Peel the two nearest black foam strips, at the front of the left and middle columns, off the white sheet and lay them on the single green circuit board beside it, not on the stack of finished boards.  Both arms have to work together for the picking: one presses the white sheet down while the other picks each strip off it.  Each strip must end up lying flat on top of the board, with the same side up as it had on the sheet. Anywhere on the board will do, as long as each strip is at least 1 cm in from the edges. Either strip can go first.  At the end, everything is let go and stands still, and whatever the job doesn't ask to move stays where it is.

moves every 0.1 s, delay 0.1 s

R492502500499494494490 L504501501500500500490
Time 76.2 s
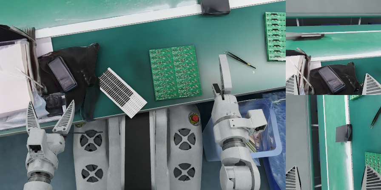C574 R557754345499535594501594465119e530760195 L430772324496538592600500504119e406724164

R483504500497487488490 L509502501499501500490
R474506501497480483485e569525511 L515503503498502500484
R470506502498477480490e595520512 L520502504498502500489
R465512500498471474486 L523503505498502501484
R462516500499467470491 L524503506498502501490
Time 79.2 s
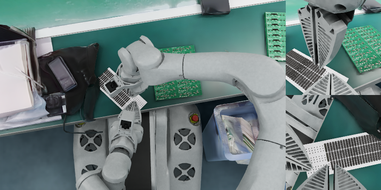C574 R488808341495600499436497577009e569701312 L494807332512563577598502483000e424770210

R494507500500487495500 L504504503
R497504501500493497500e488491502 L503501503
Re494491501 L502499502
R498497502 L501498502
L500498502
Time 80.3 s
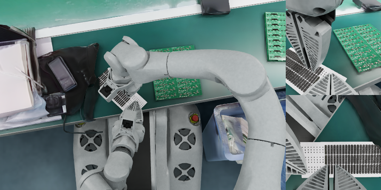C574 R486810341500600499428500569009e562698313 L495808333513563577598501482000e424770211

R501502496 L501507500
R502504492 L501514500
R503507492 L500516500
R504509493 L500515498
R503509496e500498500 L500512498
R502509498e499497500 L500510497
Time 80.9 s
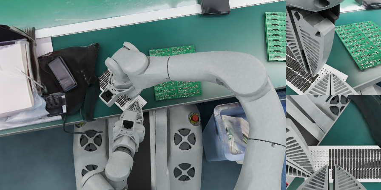C574 R487813337499600499428501569009e562699313 L495813334513562577598501482000e422770211

R499504502 L499508497
R499504501 L500507496
R500504500 L499506496
R500504499 L500506496
R500503499 L500505496
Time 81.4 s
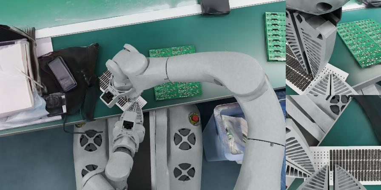C574 R487815337499600499428500569009e562699313 L495816334513562577598501482000e421770211

R500502500 L500504496
L500503496
L500503496
L500503497
L500503497
L500503497
L500503498
L500503498
L500503498
L500502498
L500502498
L500502498
L500502498
L500502498
L500502498
R501502500 L500502498
R501505499 L500502498
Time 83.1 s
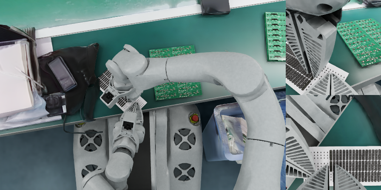C574 R487816337500600499428501569009e561699313 L495816334513562577598501483000e421770211

R500505499 L500502498
R499504500 L500502498
R500503501 L500502498
R500503501 L500502498
R499502501 L500502498
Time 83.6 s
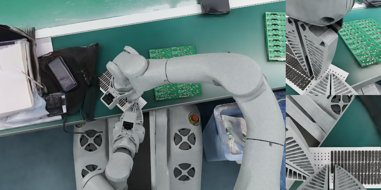C574 R488818337500600498428501569009e561700313 L495816334513562577598501483000e421770211

R499502501 L500502498
L500502498
L500502498
R500501501501500501495 L500502498
R500501501501500501495 L500502498
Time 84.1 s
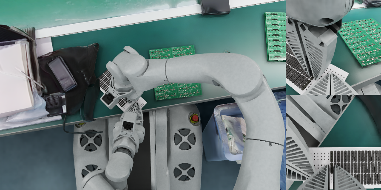C574 R487818337499600499428500569004e561700313 L495816334513562577598501483000e421770211

L500502498
R501500500 L500502498
L500502498
L500502498
R501496500500500499506 L500502498
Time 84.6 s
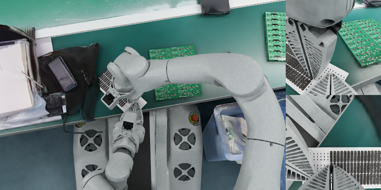C574 R487818337499600499427500569003e562700313 L495816334513562577598501483000e421770211

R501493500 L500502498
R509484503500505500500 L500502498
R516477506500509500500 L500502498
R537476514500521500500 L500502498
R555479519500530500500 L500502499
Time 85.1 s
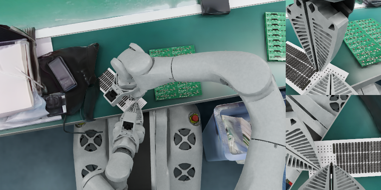C574 R495811339500600499438501578003e568697312 L495816334513562577598501483000e421770211

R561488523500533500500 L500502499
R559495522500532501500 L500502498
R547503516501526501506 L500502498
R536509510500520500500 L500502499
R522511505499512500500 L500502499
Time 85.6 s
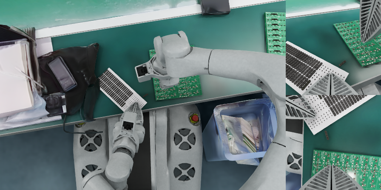C574 R521810349499600500481500598000e584697308 L495816334513562577598501483000e421770211

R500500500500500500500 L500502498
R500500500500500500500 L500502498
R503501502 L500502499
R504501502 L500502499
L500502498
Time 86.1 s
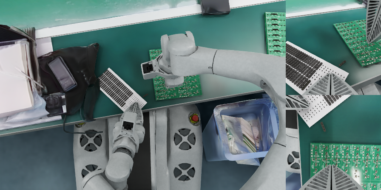C574 R522812349499600500484500599000e585699307 L495816334513562577598501483000e421770211

L500502498
R495497498500497500514 L500502499
R490495496500494500510 L500502499
R472496490500484500505 L500502498
R458499485500477500500 L500502498
R459504484499479501500 L500502499
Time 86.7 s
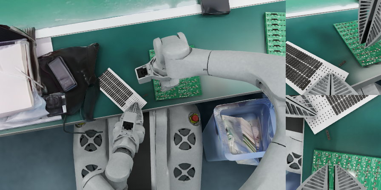C574 R513811346499600500465500594009e581698308 L495816334513562577598501483000e421770211

R468507487500483500500 L500502499
R481509492500489500500 L500502498
R488509493499494500500 L500502498
R496508497 L500502499
R498506497 L500502499
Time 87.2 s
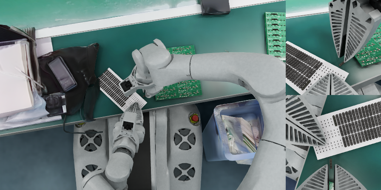C574 R504815342499600500450500586009e574698311 L495816334513562577598501483000e421770211

R499503498 L500502498
L500502498
L500502499
L500502499
L500502498
L500502498
L500502499
L500502499
L500502498
L500502498
L500502499
L500502499
L500502498
R500503501 L500502498
R499505501 L500502499
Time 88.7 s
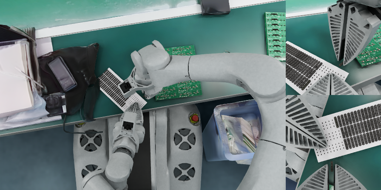C574 R503816342499600499450500586009e574699311 L495816334513562577598501483000e421770211

R499506499 L500502499
R500505499 L500502498
R500504499 L500502498
R500503499 L500502499
R500502499 L500502499
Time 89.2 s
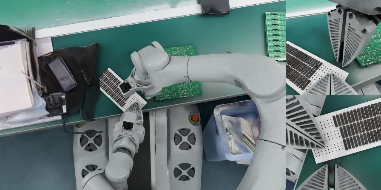C574 R503818342499600499450500586009e573701311 L495816334513562577598501483000e421770211

R500502499 L500502498
L500502498
L500502499
L500502499
L500502498
L500502498
L500502499
L500502499
L500502498
L500502498
L500502499
L500502499
L500502498
L500502498
R500502499500500500495 L500502499
R500502499500500500495 L500502499
R501501499500500500495 L500502499
L500502499
